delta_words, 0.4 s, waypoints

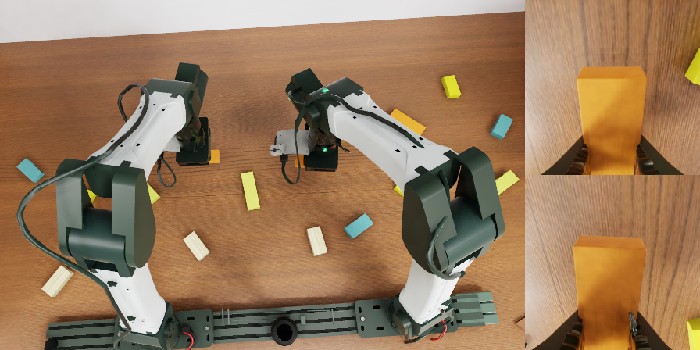R 113 718 288, 5 100 1, 6 -1 100, 28. L -154 733 307, 1 100 -1, -5 1 100, 28. Camera 787, -1 94 33, 100 1 0

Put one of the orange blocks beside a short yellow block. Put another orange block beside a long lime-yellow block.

R left 71 down 20 away 33 tipaway 2 ccw 9 close 28 L right 12 down 23 near 7 ccw 1 close 28
